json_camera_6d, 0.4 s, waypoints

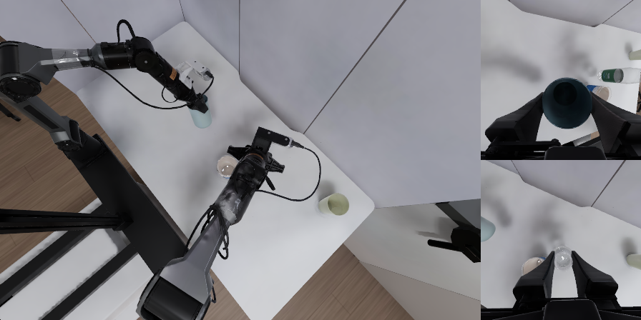R 55 -19 669, 16 -22 96, 93 36 -7, 28. L -141 -188 717, 42 32 85, 62 58 -53, 70. Camera 832, 0 -27 -96
{"right": {"position": [0.055, -0.019, 0.669], "rotation": [0.328, -0.908, -0.260, 0.931, 0.358, -0.074], "gripper": 0.028}, "left": {"position": [-0.141, -0.188, 0.717], "rotation": [0.658, -0.751, -0.049, 0.622, 0.579, -0.527], "gripper": 0.070}}

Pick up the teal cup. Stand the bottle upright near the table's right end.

{"right": {"position": [0.093, 0.031, 0.642], "rotation": [0.478, -0.822, -0.309, 0.832, 0.537, -0.140], "gripper": 0.000}, "left": {"position": [-0.138, -0.182, 0.684], "rotation": [0.563, -0.818, 0.120, 0.673, 0.369, -0.641], "gripper": 0.030}}
